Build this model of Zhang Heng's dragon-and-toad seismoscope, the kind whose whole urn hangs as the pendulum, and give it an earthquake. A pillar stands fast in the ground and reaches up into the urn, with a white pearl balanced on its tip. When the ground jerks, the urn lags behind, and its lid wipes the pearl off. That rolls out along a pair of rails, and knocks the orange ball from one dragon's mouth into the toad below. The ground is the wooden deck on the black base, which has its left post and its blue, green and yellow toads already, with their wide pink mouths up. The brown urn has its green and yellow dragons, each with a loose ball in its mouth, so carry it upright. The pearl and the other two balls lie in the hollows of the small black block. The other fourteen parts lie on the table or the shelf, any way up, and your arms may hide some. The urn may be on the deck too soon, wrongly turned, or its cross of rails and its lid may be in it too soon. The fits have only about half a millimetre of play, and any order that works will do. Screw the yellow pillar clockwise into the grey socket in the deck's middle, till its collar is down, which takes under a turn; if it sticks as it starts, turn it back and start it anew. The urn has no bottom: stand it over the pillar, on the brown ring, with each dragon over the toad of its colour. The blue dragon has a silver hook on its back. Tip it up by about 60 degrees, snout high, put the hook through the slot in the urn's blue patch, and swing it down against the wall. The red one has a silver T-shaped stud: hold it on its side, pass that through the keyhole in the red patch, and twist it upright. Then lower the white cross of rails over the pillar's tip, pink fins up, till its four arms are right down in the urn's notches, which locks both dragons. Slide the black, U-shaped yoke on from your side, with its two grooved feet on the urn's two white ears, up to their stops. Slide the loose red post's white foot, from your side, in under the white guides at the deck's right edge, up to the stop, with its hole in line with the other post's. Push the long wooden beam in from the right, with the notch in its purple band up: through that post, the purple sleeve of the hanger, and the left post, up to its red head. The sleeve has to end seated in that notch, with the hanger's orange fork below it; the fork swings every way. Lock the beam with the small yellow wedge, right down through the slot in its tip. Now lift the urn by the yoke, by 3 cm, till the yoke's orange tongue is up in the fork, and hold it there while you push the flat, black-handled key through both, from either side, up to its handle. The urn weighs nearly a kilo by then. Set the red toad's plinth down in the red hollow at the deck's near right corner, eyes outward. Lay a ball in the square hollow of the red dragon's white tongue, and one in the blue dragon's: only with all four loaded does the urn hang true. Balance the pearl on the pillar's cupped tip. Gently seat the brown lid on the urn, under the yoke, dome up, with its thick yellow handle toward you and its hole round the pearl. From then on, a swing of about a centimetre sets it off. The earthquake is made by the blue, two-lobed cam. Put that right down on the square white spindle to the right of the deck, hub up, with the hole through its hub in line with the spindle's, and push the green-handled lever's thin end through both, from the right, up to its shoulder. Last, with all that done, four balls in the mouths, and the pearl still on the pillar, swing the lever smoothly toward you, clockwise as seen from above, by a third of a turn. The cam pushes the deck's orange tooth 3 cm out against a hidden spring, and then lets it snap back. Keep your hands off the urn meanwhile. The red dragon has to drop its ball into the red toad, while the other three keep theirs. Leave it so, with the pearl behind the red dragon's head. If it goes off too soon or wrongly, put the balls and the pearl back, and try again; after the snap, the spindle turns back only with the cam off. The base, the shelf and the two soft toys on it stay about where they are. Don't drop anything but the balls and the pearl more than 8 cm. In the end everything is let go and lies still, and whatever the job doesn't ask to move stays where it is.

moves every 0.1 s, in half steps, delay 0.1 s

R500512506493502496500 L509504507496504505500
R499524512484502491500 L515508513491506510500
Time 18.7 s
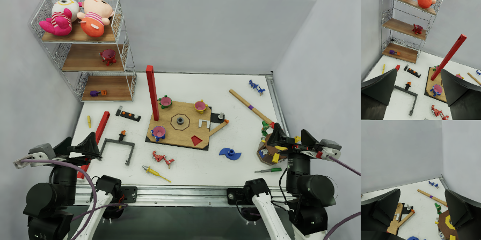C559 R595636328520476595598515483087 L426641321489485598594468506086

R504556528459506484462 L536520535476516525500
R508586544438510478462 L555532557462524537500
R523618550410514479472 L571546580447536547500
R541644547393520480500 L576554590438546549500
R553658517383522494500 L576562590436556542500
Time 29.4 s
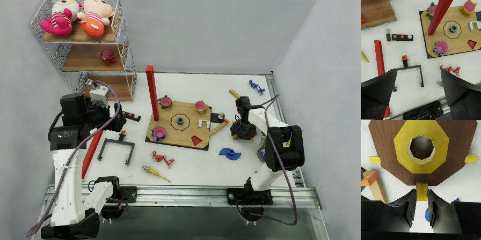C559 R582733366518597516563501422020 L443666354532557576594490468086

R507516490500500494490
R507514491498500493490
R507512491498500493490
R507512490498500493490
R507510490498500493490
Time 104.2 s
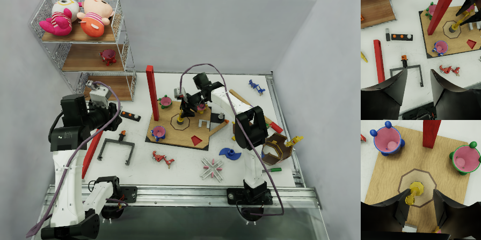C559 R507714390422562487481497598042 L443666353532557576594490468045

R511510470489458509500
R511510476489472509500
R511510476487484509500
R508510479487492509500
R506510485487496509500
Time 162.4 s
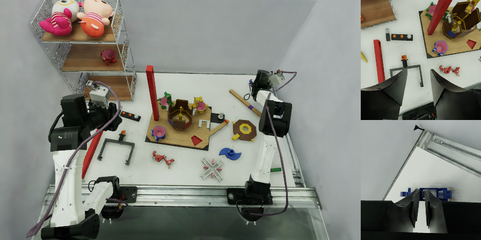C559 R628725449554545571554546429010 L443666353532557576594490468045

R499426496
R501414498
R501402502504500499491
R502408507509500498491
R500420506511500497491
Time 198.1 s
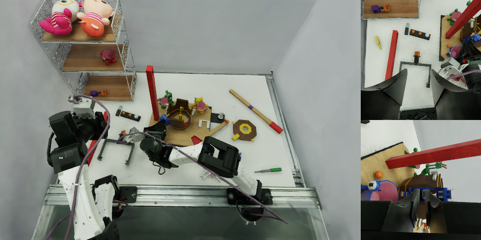C559 R483709374487512598523404515010 L430670348512551585599491492045

R511516489507504483491
R513514489504502485491
R513512489501502488491
R513512489501502488491
R513512489501502490491
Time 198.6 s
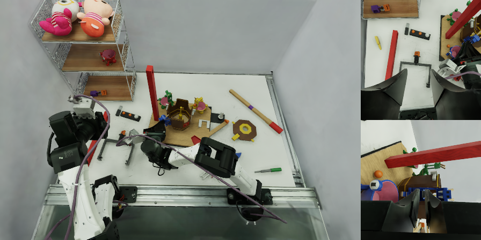C559 R483710374487510599521403513010 L430670348512551585599491492045

R513512489501502490491
R511512491501504490491
R510510493500504492491
R509510496500504494491
R508508500
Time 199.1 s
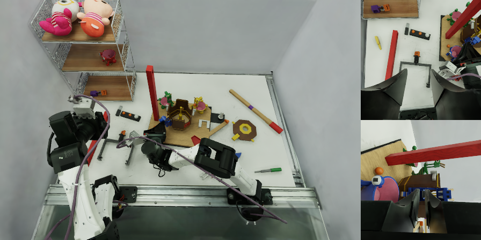C559 R483710372488509599517402512010 L430670348512551585599491492045

R506508502
R506508502
R506506502
R504506501
R504506501
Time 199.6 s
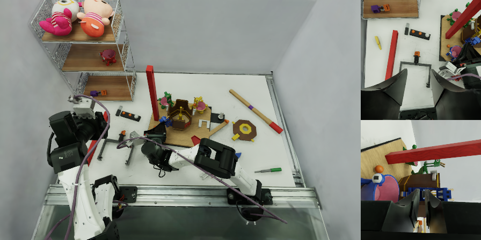C559 R484710372488509599517402511010 L430670348512551585599491492045

R501506502
R501506502
R501506502
R502506501
R500506500
R500506500
R500504500
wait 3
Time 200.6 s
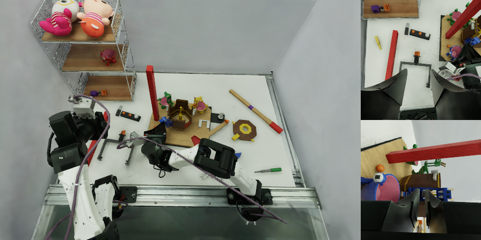C559 R484711372488510599516402512010 L430670348512551585599491492045

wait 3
R500500500503500497491
R498500499505500495491
R498502499507500491491
R498502499508502492491
R498502499508502492491
R498502499510502493491
R498502499511502491491
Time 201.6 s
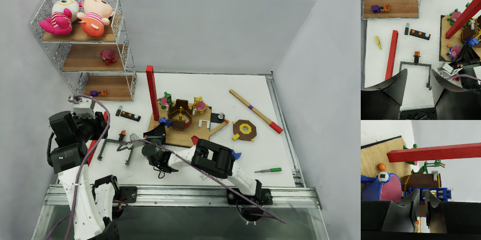C559 R483712372489507599509401508010 L430670348512551585599491492045

R498502499511502491491
R498502499510502493491
R498502499508502494491
R498502499507502498491
R498502499
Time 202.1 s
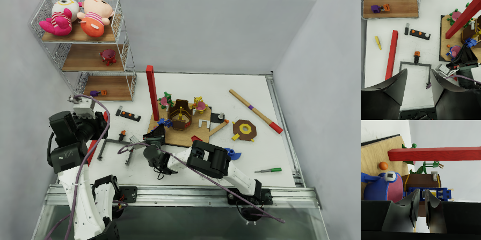C559 R483713372489503599501400503010 L430670348512551585599491492045

hold
hold
hold
hold
hold
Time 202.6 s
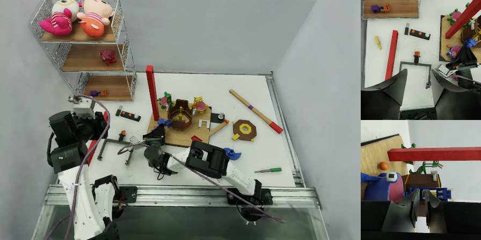C559 R483713372490502599502400502010 L430670348512551585599491492045

hold
hold
hold
hold
R500500500498500499491 L503506503496510505500
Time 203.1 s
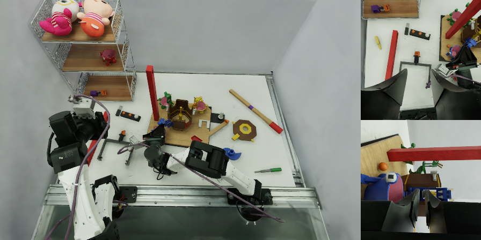C559 R483713372490501600502400501010 L430670348512551585599491492045

R499498498499498498491 L507510506495518509500
R499498498499498498514 L514526523486544519480
R499498498499498498513 L521538535480566526480
R501498498498498499511 L535552553477592529485
R494496498 L547560563480612528500
R496498491 L560568567488624520500
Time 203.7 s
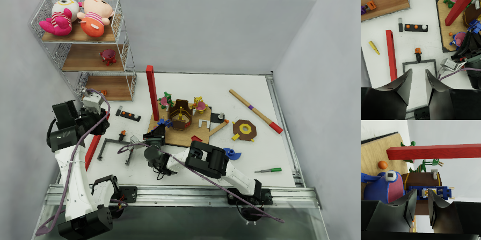C559 R484714372492501600503400502021 L432680357531566568592498460025

R499496481499496498500 L567568565497628512500
R500496463 L577570559506626500500
R504494443 L584566557516624488500
R512472441497494497500 L591570553522616475500
R521448448496494501500 L595576546522608465500
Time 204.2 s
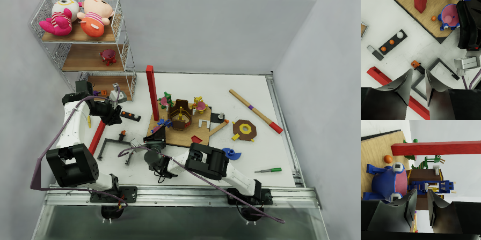C559 R485716365491503600500400503020 L442700372565572526542495409025

R544402477493494510500 L601578539523594457500
R560362502493494523500 L602576535524580453500
R578352532489494530500 L600562522519558455500
R584364555486490534500 L592546511513540460500
R595398585478492533500 L575516498508524471500
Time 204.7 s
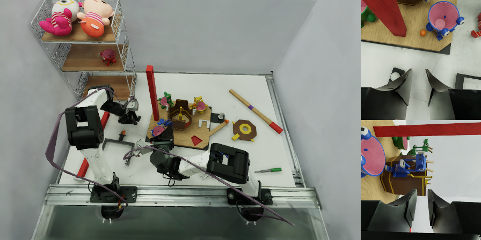C559 R497697364489507599507401508020 L457722379582557494495497400025

R597426600472490532500 L559496496507512477500
R600448597466490534500 L539484494503504482500
R606458590462490537500 L525484492498500485500
R615462566458490544500 L518486486496500486500
R620460546457492550500 L517486484493500488500
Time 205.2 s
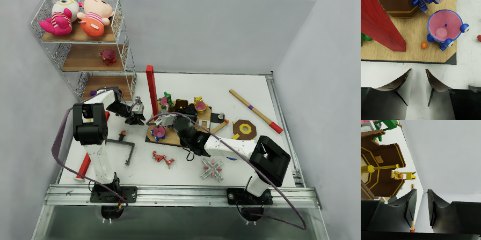C559 R523685384491523597527407524020 L462723381584554493489503401025

R622458516455496558500 L516486482493500488500
R623454493455498564500 L516486482491500487500
R619458461453502570500 L514488481493500490500
R615464439453504572500 L511490484492500492500
R600468410453508578500 L508492486493500496500
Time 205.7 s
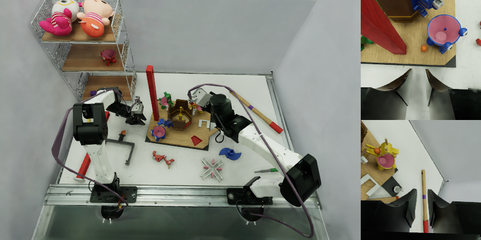C559 R555679386490544589559430541020 L464722380587549492490502401025

R588468394452510582500 L505494491
R566462375454514589500 L502498494
R551456363455516593500
R524450363464516590500
R506446367472516584500
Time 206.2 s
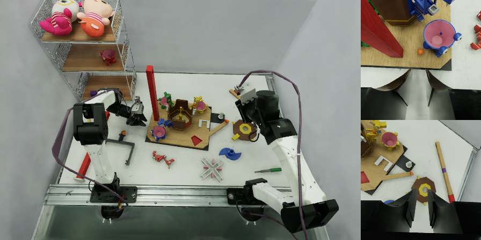C559 R577672366483558579591478536020 L465722378587548491489500401025

R488452397484508564500
R479456426491502547500
R476468460498496531500
R476472481503492519500
R479474494507490512500
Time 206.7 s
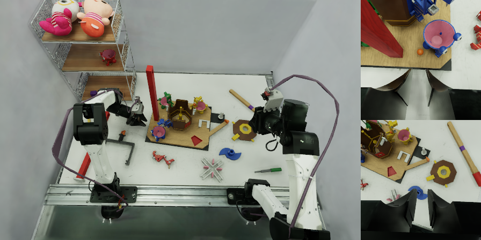C559 R578668352475561576596506527020 L465722378587548491489500401025

R484472500510490507500
R486470504511492505500
R488468505513492504500
R490472506512494503500
R492480506510494503500
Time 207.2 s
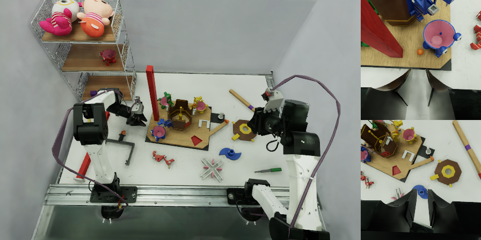C559 R577667351471559575595509529020 L465722378587548491489500401025

R496488507506496500500
R500490506506498500500
R502492507
R503494505
hold
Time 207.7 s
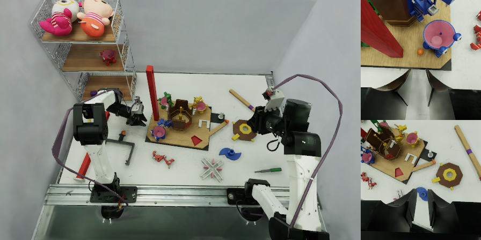C559 R576665352469557576595510531020 L465721378587548491489500401025

hold
hold
hold
hold
L503504505
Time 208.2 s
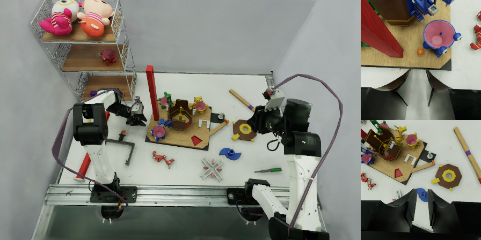C559 R576665352469556577595509531020 L464721378587548491489500401025

L507506506
L521514506502498501500
L534522505
L550530500
L558528502
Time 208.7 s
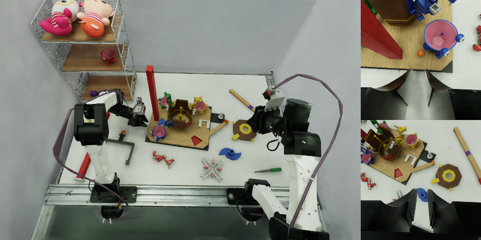C559 R576665352469556577595509531020 L468725378587549491490499401025

L551524502502500499500
L545518504
L531508509
L521504506501498496500
L512498508
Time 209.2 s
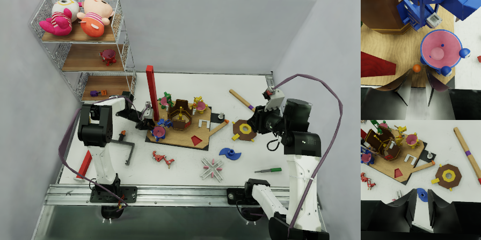C559 R576665352469556577595509531020 L475729376586550490489499401025

L509496507
L509496505
L509496505
L507496504
L508496502
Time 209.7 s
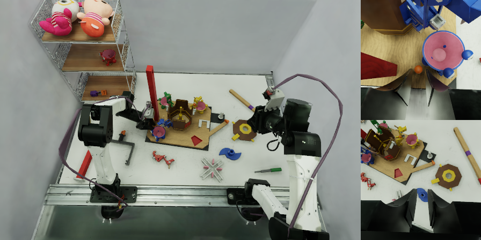C559 R576665352469556577595509531020 L475729377586550491490499400025

L508496502
L508496502
L506496502
L504496501
L504496501
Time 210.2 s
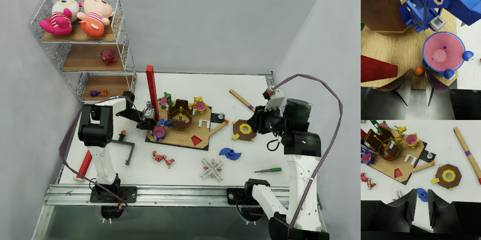C559 R576665352470556577595509531020 L476729377586550491490499401025

L503498503
L501498502
hold
L499500502500500500475
L499500502500500500475
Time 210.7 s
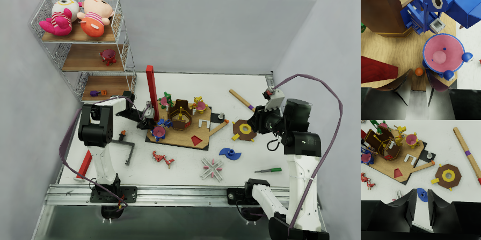C559 R576665352470556577595509531020 L476729377587549491490500401015

L499500502502500501485
L499500502502500501486
L499500502502500501487
L499500502500500500487
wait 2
L498498499
L499496498
L499482496498500501490
L498470493
L498446493
L498426493
L499424498
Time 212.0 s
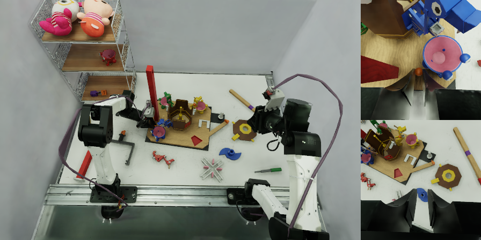C559 R576665352470556577595509531020 L476725377587549490490499401015

L499434498502500501490
L498460491
L497482487
L499488489
L498490491
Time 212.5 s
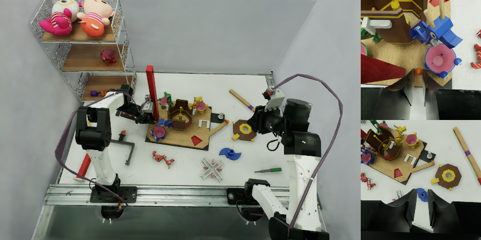C559 R576665352470556577595509531020 L476718378587549491490501401015

L498490493
L500490494
L499490496
L499490498
L501494498
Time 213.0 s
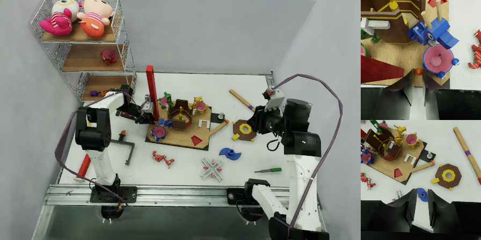C559 R576665352470557577595509531020 L476717377587549491490500401015

hold
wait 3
R492502506499494498500 L496498499
R487502511499488496500 L493492496
R462504531497470489514 L482472482498494499490
R440506550496454484514 L472450473498490501490
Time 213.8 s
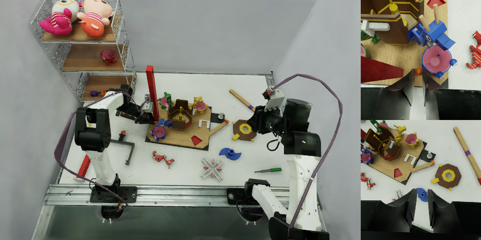C559 R576665353469557576594508533024 L476715376587549491490499401015

R408514568495436482510 L467422462501478498490
R389524577493428479500 L462410452499466498490
R372530570497422482500 L470412444496454491490
R361530565500420484500 L484414452498446485490
R357528549505422489500 L499422452497446474490
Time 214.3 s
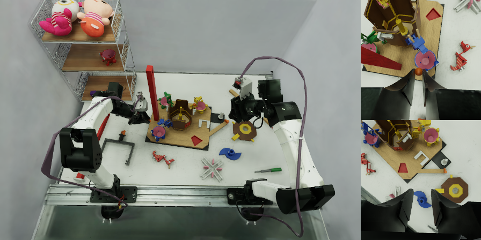C559 R556674367450571550574504568034 L472695366588547509507505400015

R353532542508424492500 L508424458495446465490
R351542529508426494500 L514436465495456459490
R349550520505428495500 L517444468495464457490
R350552510507432498500 L518466482495478465490
R353554504506438500500 L514482494495486474490
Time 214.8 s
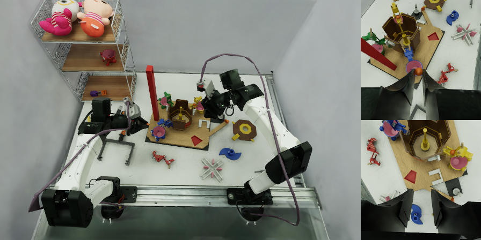C559 R530686373441577524539502592034 L473681353590528534535502406015

R372552497506450502500 L512496510496494484490
R389546496505460504500 L508510515494496490490
R420530496505474505500 L503514518497496495490
R443518496504484507500 L501516517
R463500498504490509500 L500518515
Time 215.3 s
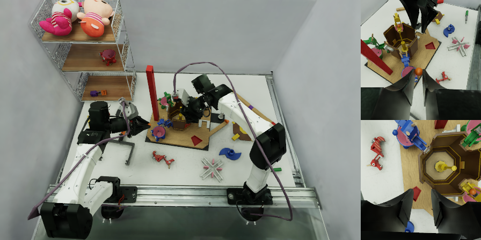C559 R513698372440579510518502598034 L475679353591523535537498407015

R473492499504492509500 L500518515
R478494496502492507500 L500516515
R479496492500492506500 L499510512
R479496492500492506500 L499504510
R479496492500492506500 L498502506
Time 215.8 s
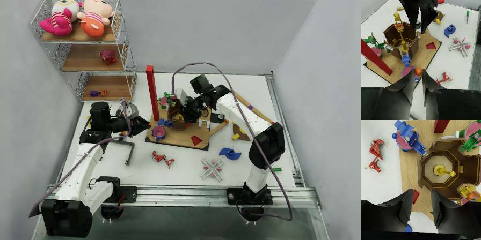C559 R512698373439578511518500598034 L475681354591522536537498407015

R481498493498492506500
R485498494499494504500
R491500495 L498504501
R496496499 L498504501
R498494501 L498504501
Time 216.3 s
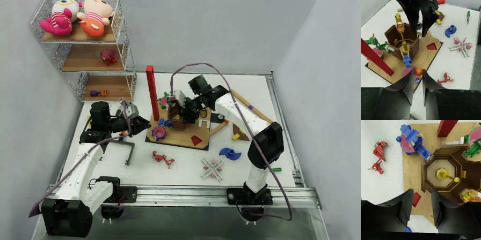C559 R510698372437577508515501599034 L475680354591522536537498407015

R499494502
R501496502
hold
hold
hold
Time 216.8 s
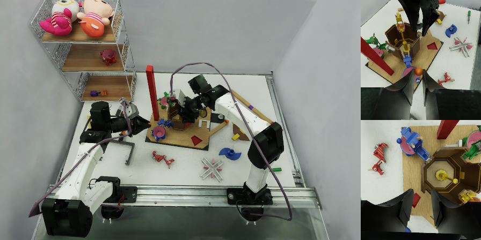C559 R509697372436577509514501599034 L475681355591522536538498407014

hold
hold
hold
hold
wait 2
R498504501
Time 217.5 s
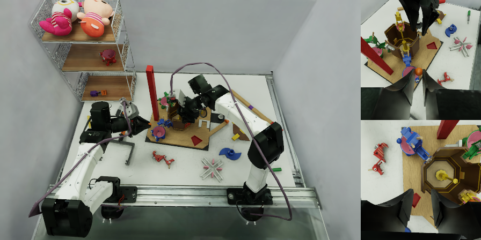C559 R509697372436577509514501599034 L475681354591522536538498407014

R495506503502502501500
R482518505
R471530508
R461546506500500500500
R460560503
R468562503
R474554503
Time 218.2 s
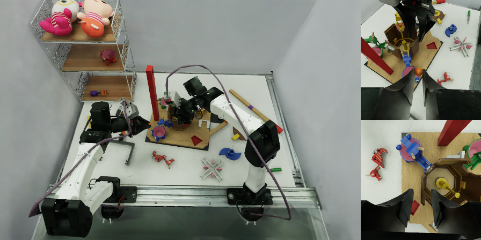C559 R503702372435576507512500599034 L475681354591522536538498407014

R484538506
R490528506501506496500
R496522505499504496500
R499520502499504496500
R501520502499504496500
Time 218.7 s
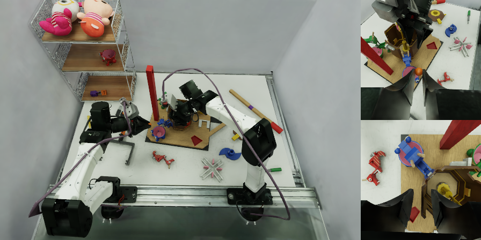C559 R500706373435576507512500599034 L475681354591522536538498407014

R501514502499504496500
R501512502
R502512501
R502512501
R500508500
R500508500
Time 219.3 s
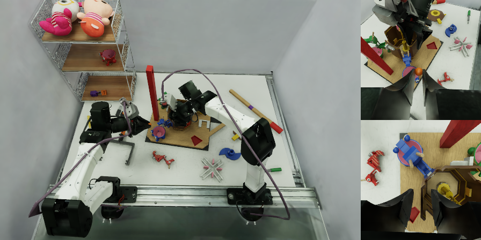C559 R500707373436576508513500599034 L475681354591522536538498407014

R502508499
R502506499
hold
hold
hold
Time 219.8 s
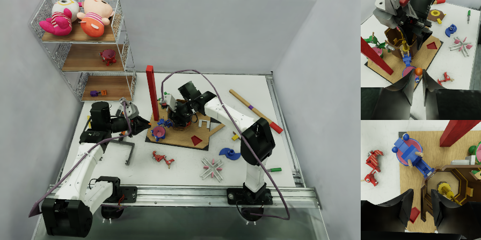C559 R501708373437577508514500599034 L475681354591522536538498407014

R500498500500500500466
R500498500500500500466
R500498500499500502478
hold
hold
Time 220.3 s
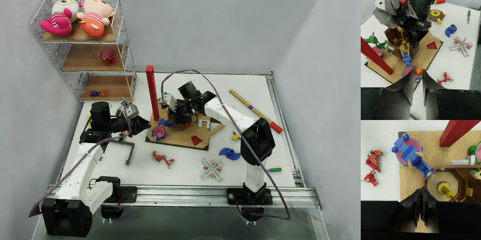C559 R501708373437577509514500599004 L475681354591522536538498407014

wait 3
R501494498
R499490498
R501482496
R502472494
R502452494
R504434495
R501424498
R494418507507498506496
R485424515512496510496
R482430520517496513497
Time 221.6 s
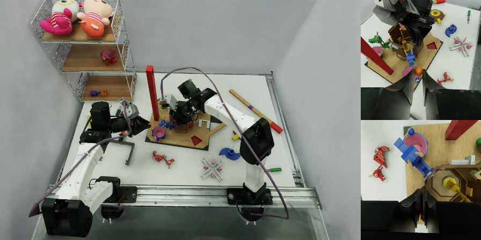C559 R503705370441581503515507599004 L475681354591522536538498407014

R481432524519496514496
R478434525518496516496
R478434527520496516496
R477434529520496516496
R476436526520496516496
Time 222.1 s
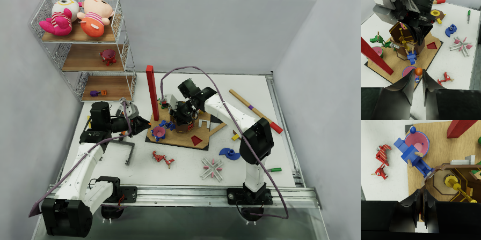C559 R503704370441580503515507599004 L475681354591522536538498407014

R481448522517496513496
R486464513514496510496
R494478507510496507496
R497484503507498504496
R499484502505498504496
